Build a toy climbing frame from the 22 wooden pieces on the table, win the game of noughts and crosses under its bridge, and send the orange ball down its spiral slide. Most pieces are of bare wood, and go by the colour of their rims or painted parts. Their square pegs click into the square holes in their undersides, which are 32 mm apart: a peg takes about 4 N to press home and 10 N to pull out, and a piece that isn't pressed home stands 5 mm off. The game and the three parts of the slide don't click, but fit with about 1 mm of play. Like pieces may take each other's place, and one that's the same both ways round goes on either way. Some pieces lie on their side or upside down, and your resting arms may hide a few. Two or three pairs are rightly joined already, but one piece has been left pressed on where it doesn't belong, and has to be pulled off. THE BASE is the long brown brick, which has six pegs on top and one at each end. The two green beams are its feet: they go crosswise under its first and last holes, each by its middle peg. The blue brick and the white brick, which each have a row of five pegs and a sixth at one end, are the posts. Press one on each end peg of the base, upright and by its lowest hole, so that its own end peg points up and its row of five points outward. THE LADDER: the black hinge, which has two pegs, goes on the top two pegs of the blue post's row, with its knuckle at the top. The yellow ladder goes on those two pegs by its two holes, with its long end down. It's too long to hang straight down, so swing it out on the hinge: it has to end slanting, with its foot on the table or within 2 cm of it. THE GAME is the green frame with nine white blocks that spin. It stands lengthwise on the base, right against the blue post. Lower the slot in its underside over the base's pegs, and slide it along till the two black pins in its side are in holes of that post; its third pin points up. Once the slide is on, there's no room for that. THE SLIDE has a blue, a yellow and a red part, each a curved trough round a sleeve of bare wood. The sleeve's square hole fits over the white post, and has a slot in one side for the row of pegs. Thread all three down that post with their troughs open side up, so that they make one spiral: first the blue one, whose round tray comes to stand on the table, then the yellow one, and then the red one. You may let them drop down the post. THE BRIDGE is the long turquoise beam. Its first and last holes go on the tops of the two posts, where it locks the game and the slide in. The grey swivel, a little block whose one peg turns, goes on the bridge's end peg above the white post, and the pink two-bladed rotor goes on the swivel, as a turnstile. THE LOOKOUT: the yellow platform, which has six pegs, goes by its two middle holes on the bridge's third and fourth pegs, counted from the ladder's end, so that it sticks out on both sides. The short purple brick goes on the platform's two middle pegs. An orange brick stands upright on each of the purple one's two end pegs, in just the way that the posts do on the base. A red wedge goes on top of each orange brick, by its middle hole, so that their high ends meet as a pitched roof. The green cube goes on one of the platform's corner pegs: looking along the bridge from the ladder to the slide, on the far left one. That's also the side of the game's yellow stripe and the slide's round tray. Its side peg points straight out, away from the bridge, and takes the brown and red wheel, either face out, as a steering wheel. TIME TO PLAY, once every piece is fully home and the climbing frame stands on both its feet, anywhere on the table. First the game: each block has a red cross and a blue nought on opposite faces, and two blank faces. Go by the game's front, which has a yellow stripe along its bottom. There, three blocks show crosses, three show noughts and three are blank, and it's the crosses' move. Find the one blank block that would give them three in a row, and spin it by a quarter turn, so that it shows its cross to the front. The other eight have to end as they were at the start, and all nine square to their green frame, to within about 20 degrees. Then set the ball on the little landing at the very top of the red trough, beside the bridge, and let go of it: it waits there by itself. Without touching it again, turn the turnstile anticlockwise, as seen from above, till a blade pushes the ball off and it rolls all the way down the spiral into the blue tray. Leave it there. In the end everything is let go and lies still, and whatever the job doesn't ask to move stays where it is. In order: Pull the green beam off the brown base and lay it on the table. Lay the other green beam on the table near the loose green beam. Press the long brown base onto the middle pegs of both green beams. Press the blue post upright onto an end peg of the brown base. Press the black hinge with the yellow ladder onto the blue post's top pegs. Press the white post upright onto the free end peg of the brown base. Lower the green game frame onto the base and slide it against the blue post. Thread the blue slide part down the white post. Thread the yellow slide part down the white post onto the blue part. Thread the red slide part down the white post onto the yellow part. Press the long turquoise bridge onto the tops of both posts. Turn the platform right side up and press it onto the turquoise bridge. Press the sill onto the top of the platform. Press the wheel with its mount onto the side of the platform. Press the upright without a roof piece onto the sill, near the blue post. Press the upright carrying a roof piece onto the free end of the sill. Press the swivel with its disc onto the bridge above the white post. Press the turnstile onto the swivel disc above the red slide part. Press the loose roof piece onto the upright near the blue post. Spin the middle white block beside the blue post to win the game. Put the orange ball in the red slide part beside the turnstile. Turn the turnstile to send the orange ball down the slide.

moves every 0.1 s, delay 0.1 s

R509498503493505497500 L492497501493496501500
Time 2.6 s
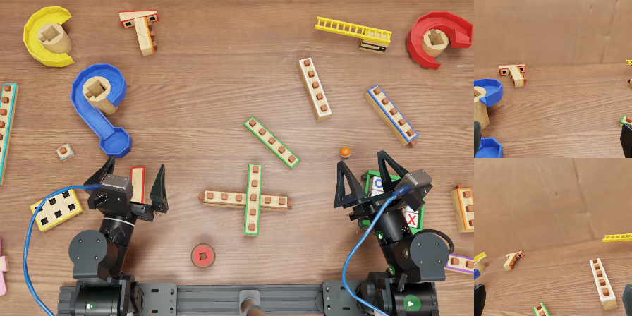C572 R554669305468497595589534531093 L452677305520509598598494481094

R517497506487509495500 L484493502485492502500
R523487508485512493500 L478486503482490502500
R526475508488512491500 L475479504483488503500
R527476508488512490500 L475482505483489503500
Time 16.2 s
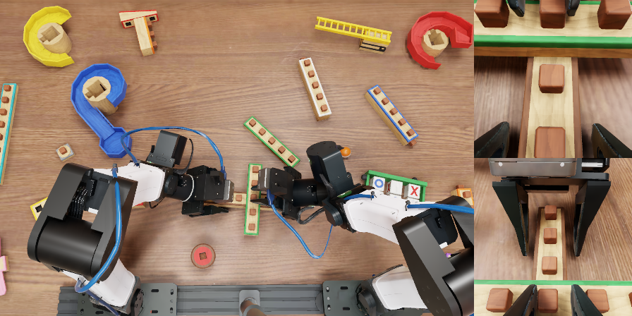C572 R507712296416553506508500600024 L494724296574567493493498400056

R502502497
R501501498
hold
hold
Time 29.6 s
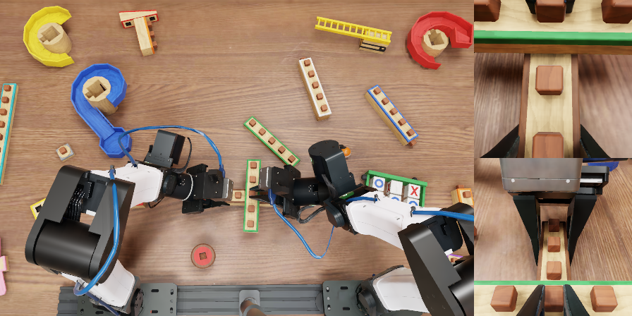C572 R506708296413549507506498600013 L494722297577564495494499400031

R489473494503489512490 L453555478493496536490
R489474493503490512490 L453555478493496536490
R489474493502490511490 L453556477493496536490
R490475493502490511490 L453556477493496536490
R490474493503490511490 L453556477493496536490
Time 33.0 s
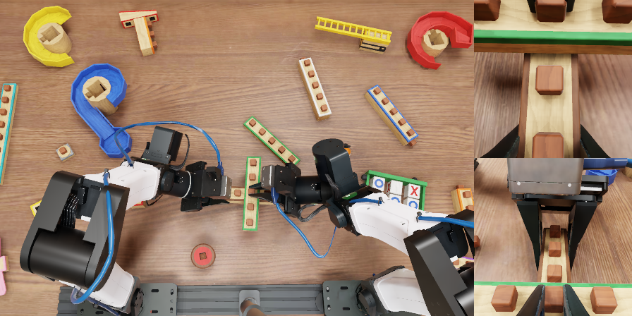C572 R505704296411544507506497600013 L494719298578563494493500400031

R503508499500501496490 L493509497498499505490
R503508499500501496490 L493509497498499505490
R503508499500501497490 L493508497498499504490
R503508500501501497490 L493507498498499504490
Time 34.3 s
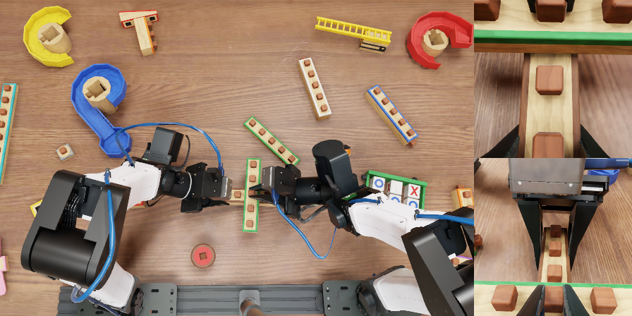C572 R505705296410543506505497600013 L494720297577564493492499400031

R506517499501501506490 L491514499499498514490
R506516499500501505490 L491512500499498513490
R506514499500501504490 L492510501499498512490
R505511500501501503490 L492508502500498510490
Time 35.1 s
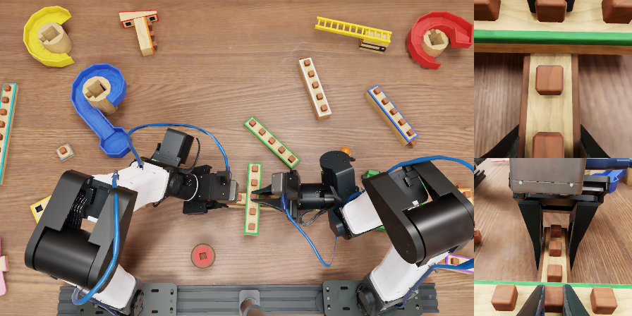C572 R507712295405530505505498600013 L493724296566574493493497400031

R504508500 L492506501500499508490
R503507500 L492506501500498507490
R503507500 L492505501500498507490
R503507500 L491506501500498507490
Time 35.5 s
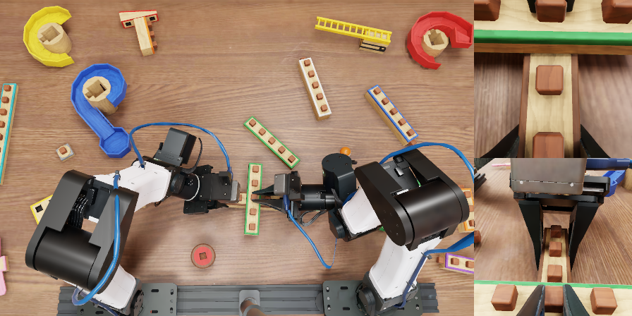C572 R507712295404527506505497600013 L493724296565576493493498400031

R503507500 L491506501500498507490
R503507501 L491506501499498507490
R503507501 L491506501500498507490
R503507500 L491506502500498506490
R503507501 L491506501500498507490
R503507501 L491506501500498507490
R503507501500502498514 L491506501500498507524
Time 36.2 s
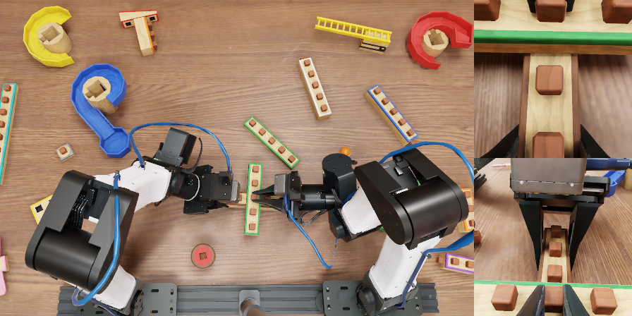C572 R507712295404526506505497600013 L493724296565576493493498400031

R503507501500502498512 L491506501500498507524
R503507502499503498509 L492505502500498506520
R504513508495508495500 L495503504501498504500
R505514511494510494500 L495503504501499504500
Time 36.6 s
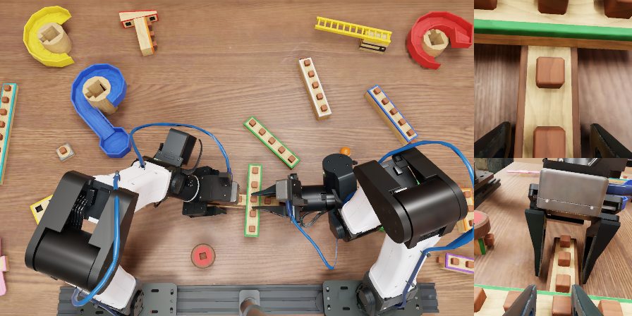C572 R507710293402522500498491600025 L493725295563577492493496400054

R505514511494510494500 L495503504501499504500
R511506510494510494500 L490495505501498504500
R517496510497508495500 L485486505501499504500
R519485509500506496500 L482479507502499503500
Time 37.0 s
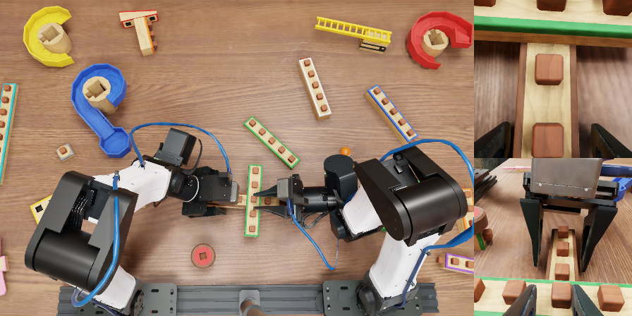C572 R509712293403525502502499600025 L491725294561579491494493400054

R518476507506503498500 L484472513506500500500
R515468508511501500500 L490465518509501497500
R515466509514500501500 L492462519510502495500
R508473512515499501500 L497470518510502495500
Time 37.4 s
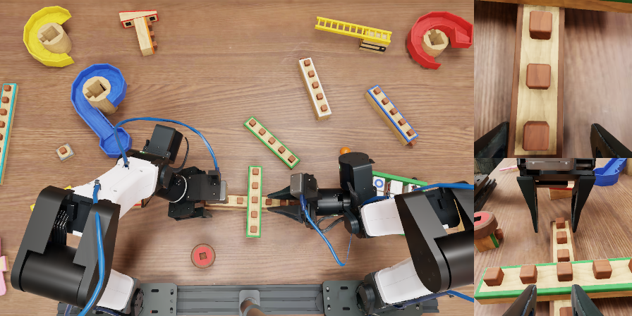C572 R516708291405530503507510599025 L484720293556582488497488401054

R502480515516499501500 L502478516509503494500
R499487514513499500500 L505484513508502495500
R500490513510500500500 L505485512507502495500
R500490513509501500500 L505485512507501495500
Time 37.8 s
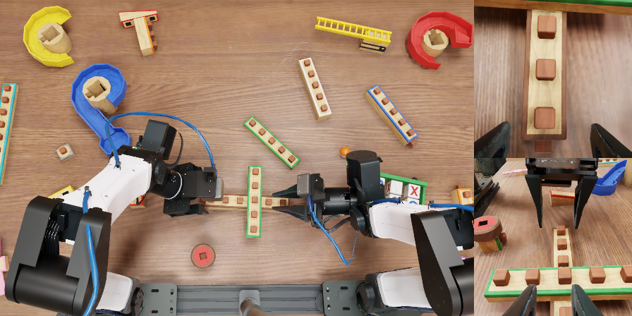C572 R517705291404528504505505600025 L482717294556582490496490401054

R499490514509501500500 L505485512507501495500
R499492511507501499500 L505487511505501495500
R500496508504501499500 L504491506503501496500
R500499504 L503495503501501497500
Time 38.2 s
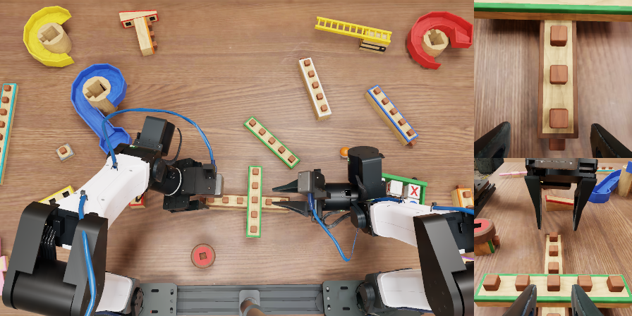C572 R517702294404527505505498600025 L483714297558581494495496400054

R501502502 L502498500
R501502501 L501498500
hold
hold
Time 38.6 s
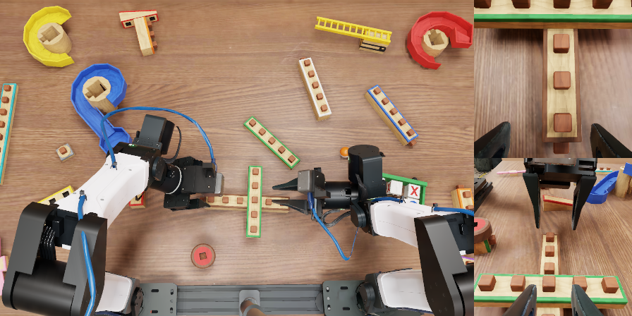C572 R517702294404527506506497600025 L484714297559580494494497400054

hold
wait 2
R505502513496506497500 L503504499494495504500
R510503527492512493500 L506506497488491508500
R516502537489517490500 L508506498484486512500
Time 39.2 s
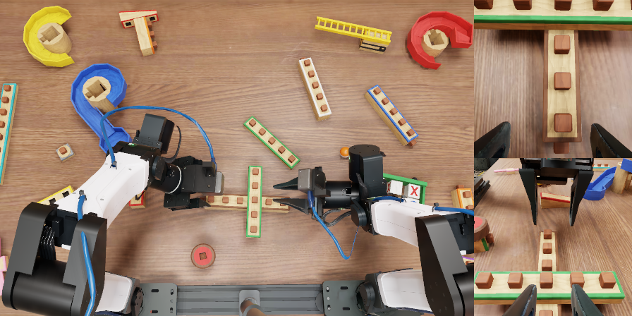C572 R518703296405530509509499600025 L484713298559580493496495400054

R519502541488520490500 L509507497481483515500
R522501539488521490500 L508507498481480516500
R524502537486521490500 L508506500482478517500
R526500534487521491500 L507505500484477517500
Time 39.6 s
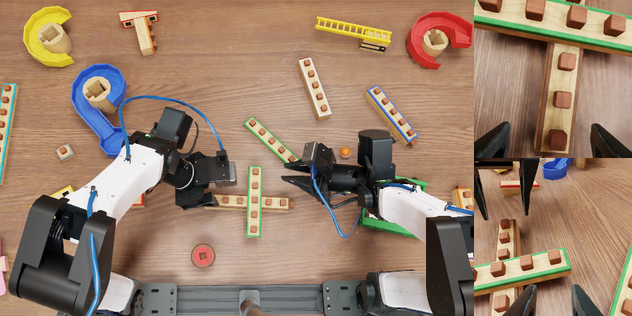C572 R523703307411540520525507596025 L487712297553584488508482402054

R527498534488522491500 L507505500485477517500
R528497530488522491500 L507504499486476517500
R530496529488522491500 L507505500487476518500
R532494527488522492500 L507504500488475518500
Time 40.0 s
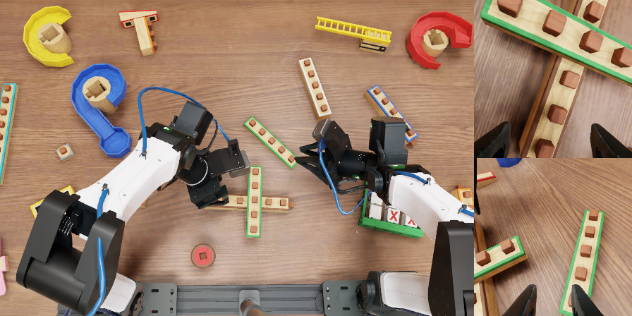C572 R533702318422554533549518586025 L492710298543589485532470410054

R534493525488523492500 L507504500490475518500
R535492522489523492500 L507503499491475518483
R536491520490523492500 L508503499492475518483
R537489517490523492500 L508502500494474518491
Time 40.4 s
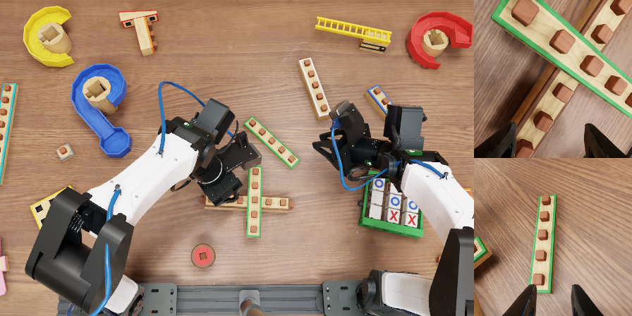C572 R543700324436565541568523570025 L495708297533593484554468423042

R538488514490523492500 L507502500495473518500
R539486512490523492500 L507501499496473518500
R540486510490523492500 L507502500497473518500
R540485507491524492500 L508501500499473518500
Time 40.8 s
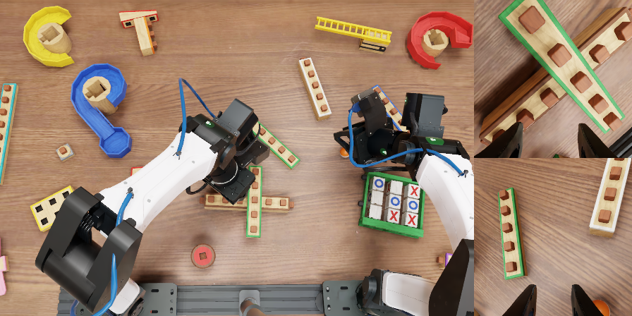C572 R553697327450575544581524553025 L499705297525596485572471437038

R540484504491524492500 L508501500500472518500
R541482500492524492500 L508500499501472517500
R542481499492524491500 L508500500503472516500
R541480495492524491500 L508498500504471516500
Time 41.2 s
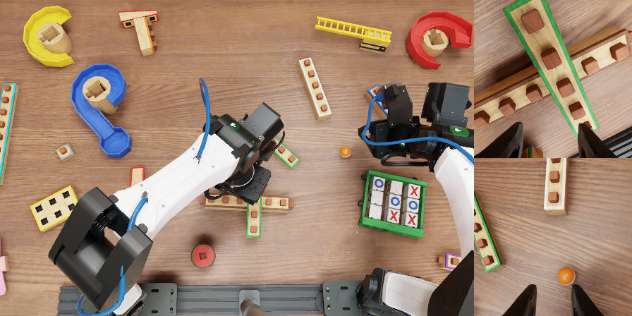C572 R567692326468584543594521527025 L504702295514598488589482458038

R541479493492524491500 L508497499505471515500
R541477489493524491500 L508495500507471513500
R540476487493524490500 L508493501508471512500
R536477485494523490500 L504504503507477509500
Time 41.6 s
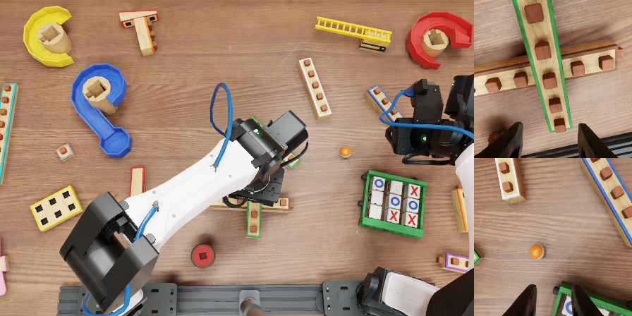C572 R579686322485591538599515503025 L508697293507600493598492481038

R532479486495520491500 L500515505505484507500
R527482487496518493500 L496522504503490506500
R519488494498512495500 L494522502502494506500
R515490495498510495500 L492520500501496507500
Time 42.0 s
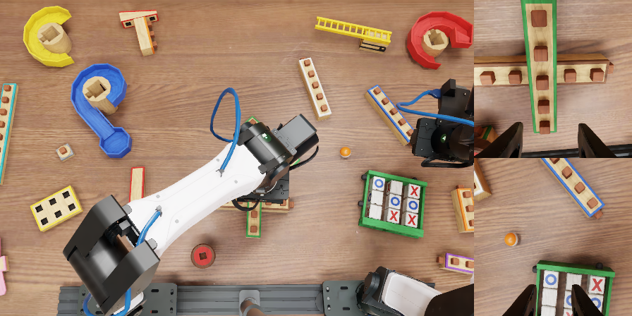C572 R587680317498594533599507485025 L510697294506600498600493495038

R513491494498509496500 L493517500501497507500
R513490493498509496500 L493515500501498507500
R512491495499509496500 L493515500501499507500
R511491496500508496500 L494515500501499507500
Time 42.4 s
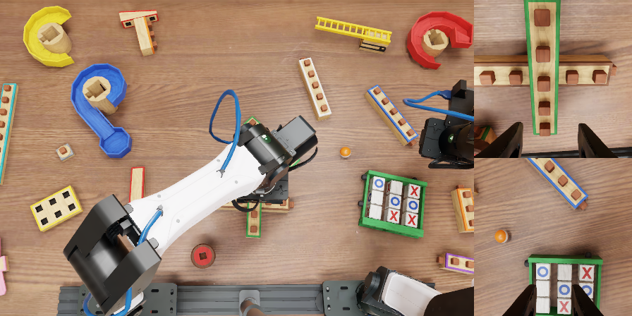C572 R590677314503595530598504478025 L510698294505600498600494497038

R510492496500507497500 L495513500501499505500
R510492495499507497500 L497507500501499503500
R509492496499507497500 L498502500
R508493497500506497500
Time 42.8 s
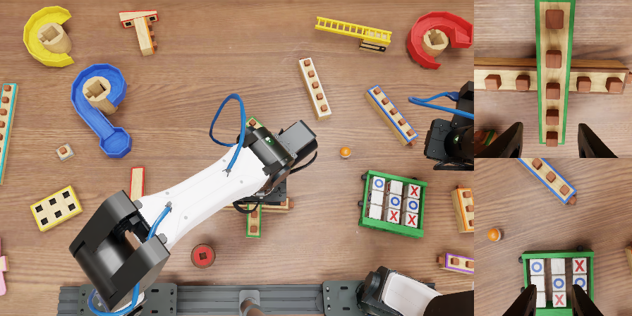C572 R592676312506596528596502474025 L508701294501600499600499498038

R507494499501505498500
R505496500501504498500
R504496501501503498500
R503497501501503499500
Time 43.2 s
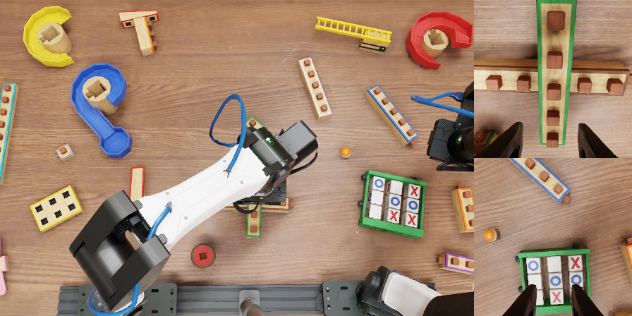C572 R593675312508596528596501471025 L508701294500600499600500498038

R503497501
R502497501
R502498501
hold
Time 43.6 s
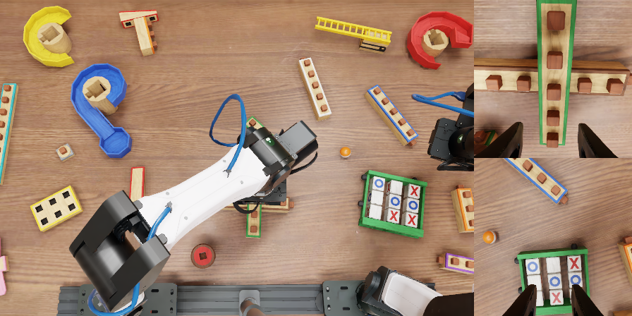C572 R594674312509596528595500470025 L508701294500600499600500498038

hold
hold
L501511500
L502519500
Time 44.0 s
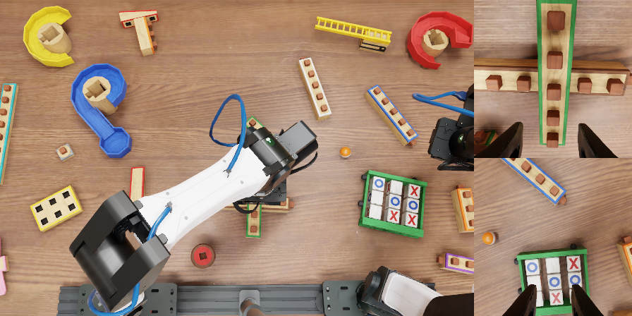C572 R594674312509596528595500469025 L508701294501600499600499498038

L500518499
L499515499
L501512500
L501512500
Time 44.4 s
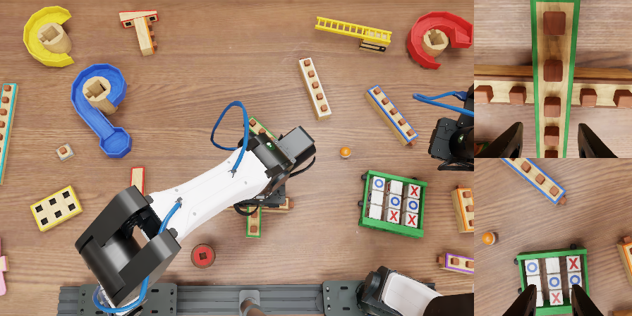C572 R594674312509596528595500469025 L508707294500600499600500498038

L500508499
L500506499
L501506500
L501508500
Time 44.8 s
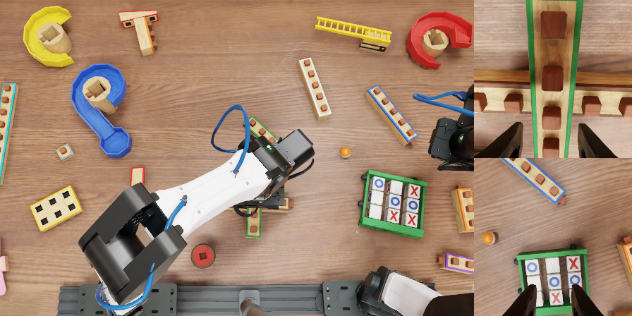C572 R594674312509596528595500469025 L508710294500600499600500498038

L500509500
L500509500
L500505500
hold
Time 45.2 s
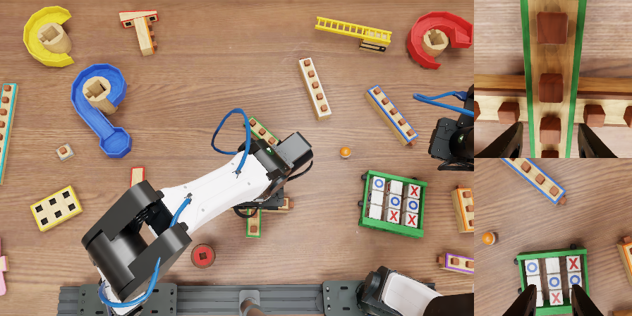C572 R594674312509596528595500469025 L508713294500600499600500498038

hold
hold
hold
L501500500500501499462
L500500500500501499462
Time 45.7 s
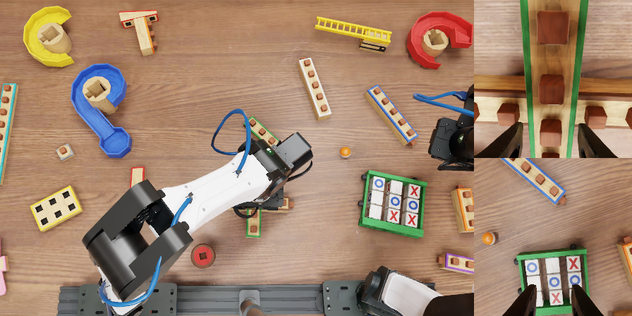C572 R594674312509596528595500469025 L508714294500600499600500498025

L500499500500501500487
L500499500500501500488
L500499500500501500488
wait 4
R487501504502500505500 L502485502501500498490
R474503507504501511500 L505470504503500497490
R468504508505501514500 L508461506504500495490
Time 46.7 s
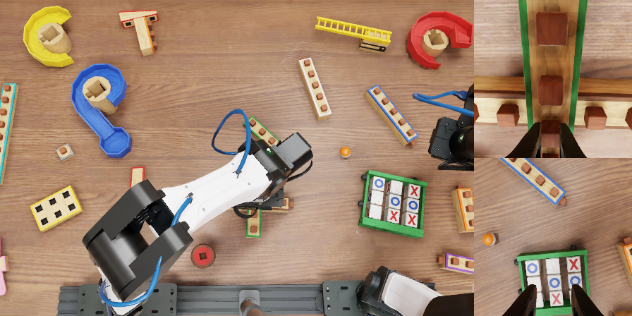C572 R593674312509595529595501468025 L508713294499600498600501498013

R459501508506503519500 L508457511504497486490
R454500505506505522500 L504457513502494480490
R449499503505506526500 L500458512500493476490
R448498502504506527500 L497462511499493475490
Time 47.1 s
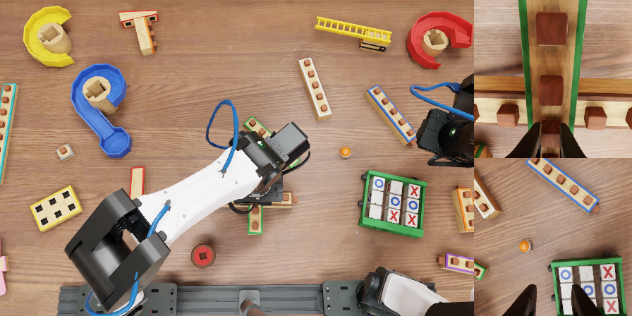C572 R584671317496592538593518467025 L508704295509600499600491500013

R447497500502505529500 L499463508499495473490
R447496498500505529500 L500462506500497472490
R447495495498504530500 L500460504501498472490
R447493493497504530500 L500459502502499472490
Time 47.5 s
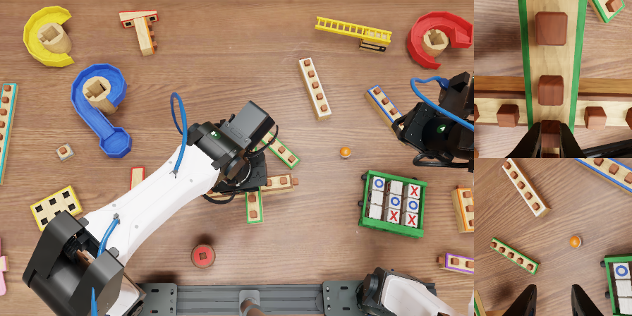C572 R572668318479587544585539465025 L506696299530595501595470508013

R448492490496503530529 L499458501504500471490
R449491488494502530529 L498458499505501471490
R450490485492501530514 L496458496506502472490
R451490484491500530500 L496458493507504472490
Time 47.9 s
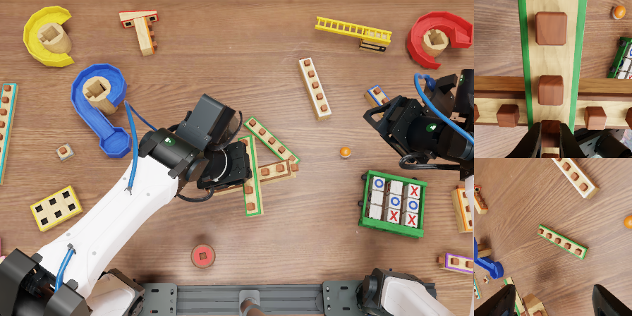C572 R557662318456577547570562463053 L503685301557582507582443509013

R452488481490499530500 L496460490508505472490
R453487479488498530500 L496462488509506472490
R455486477486496529500 L496464484510507473490
R457486475485495528500 L495466481511509474490
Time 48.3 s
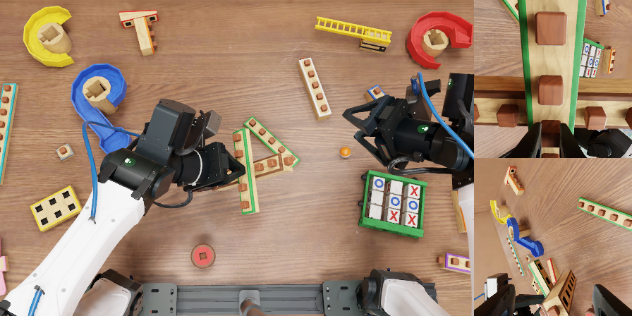C572 R545656315437565543552576461053 L500677300575564514565424502013

R459486473484494527500 L495468478513510475490
R461484471484494527500 L495470477515511475490
R463484470482493526500 L495472475516511477490
R465484468481492525500 L494474475517512479490
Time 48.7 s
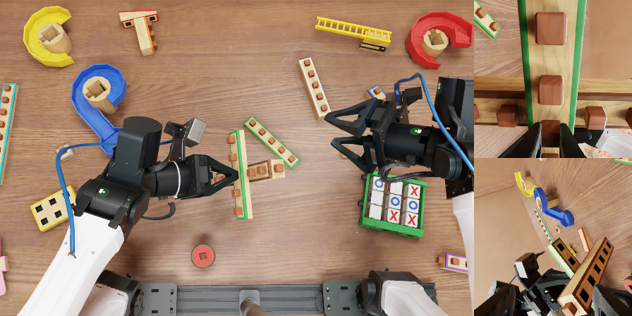C572 R534649309421551535534583455053 L497671296588543517546412487013

R469483468480491523500 L495475475518512481490
R472481467480491522500 L495477476520512482490
R472489477484493516500 L496478479521512485490
R471498487488496511500 L497479481521511488490
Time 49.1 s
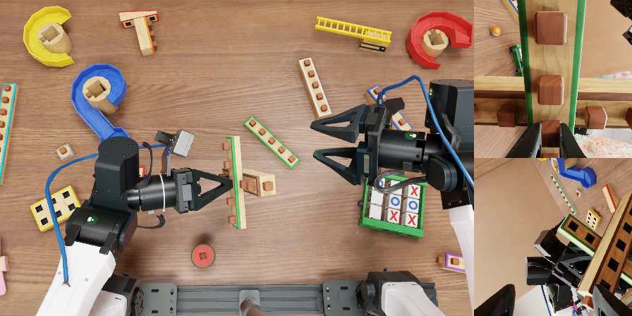C572 R526641302410537524521583448053 L495666291596523518528411465013

R479508491488498506500 L502473494521507491490
R489514492485499503500 L507468506521504494490
R496515494488500501500 L506476506512502496490
R497514495491500500500 L507476509510500497490
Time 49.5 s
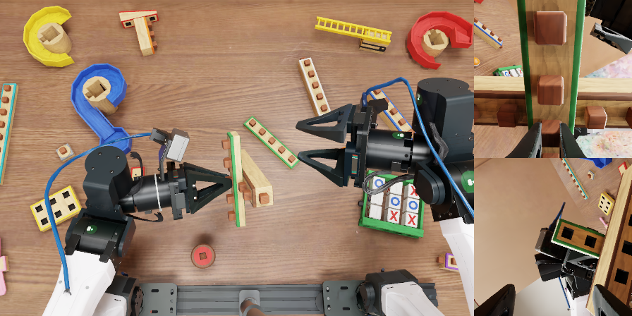C572 R520638301407532520516582446053 L496659291598511517518421442013

R497514495493499500500 L507471512513498496490
R497513495493499500500 L507469514514497496490
R497510496495499500500 L505473510510497497490
R498505497 L504474509508497497490
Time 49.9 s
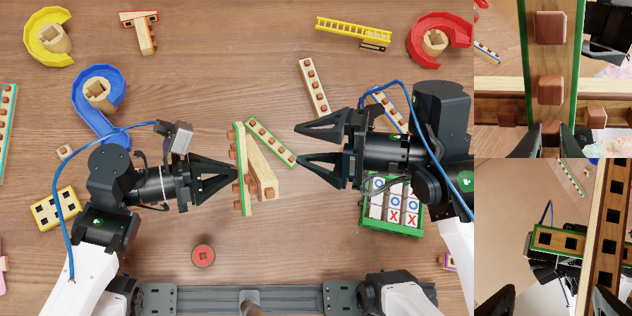C572 R520641300407533519516579441053 L498655294598507518517427434013

R499503498 L504473508509497497490
L504472508509497496490
L503473508509498496490
L503475507508498496490
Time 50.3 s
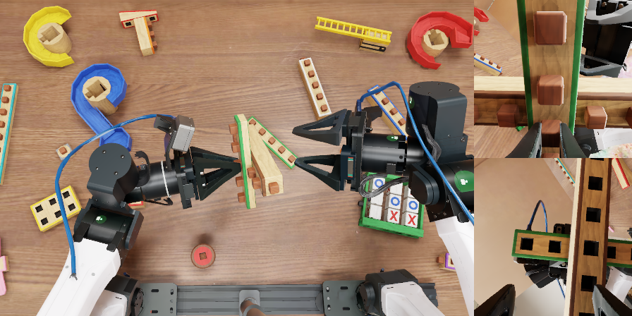C572 R519642300407533518516578440053 L499652296598504520517431430013

L503475506507498497490
L503474506507498497490
L502474506508498497490
L502478505506498497490
